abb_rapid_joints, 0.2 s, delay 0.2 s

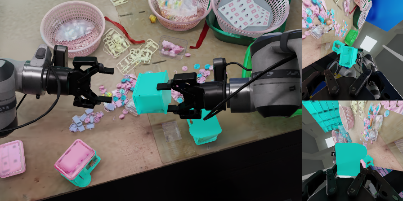R joints -17 -4 8 -161 96 107 -45, 406 -128 206, 34 91 -25, -43 -9 -90, 75. L joints 49 49 -61 -120 -45 119 12, 472 -11 216, -31 -94 -14, 42 -27 87, 88. Camera 67 -2 955, 41 -12 -90, -27 -96 0
T_ROB_R: MoveAbsJ [-17.0,-3.6,8.5,-160.6,95.6,107.4,-45.0], vmax, fine, tool0;
T_ROB_R: g_MoveTo 74.9;
T_ROB_L: MoveAbsJ [48.7,48.8,-61.3,-120.3,-44.8,118.7,11.7], vmax, fine, tool0;
T_ROB_L: g_MoveTo 87.9;

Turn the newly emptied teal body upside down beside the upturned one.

T_ROB_R: MoveAbsJ [-11.7,-15.1,16.8,-163.0,91.9,127.3,-40.8], vmax, fine, tool0;
T_ROB_R: g_MoveTo 34.8;
T_ROB_L: MoveAbsJ [49.0,28.2,-61.6,-123.4,-38.3,120.5,2.4], vmax, fine, tool0;
T_ROB_L: g_MoveTo 88.1;
